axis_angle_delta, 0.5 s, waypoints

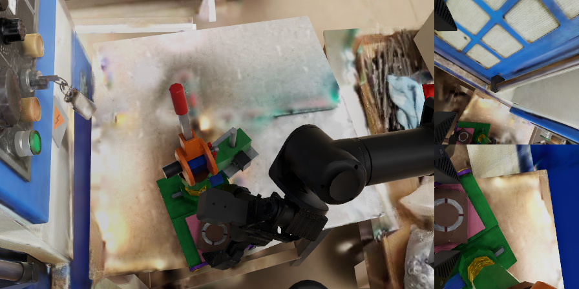R 334 -113 38, 40 30 -87, 61 -80 0, 93. L 265 234 528, 54 -9 -84, -16 -99 0, 108. Camera 169 35 1039, 26 -26 -93, -71 -71 0

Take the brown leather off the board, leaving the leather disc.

right position: -0.1 0.1 -0.1; rotation: -0.14 -0.03 -0.99 0.4; gripper: 8.8
left gripper: 10.8
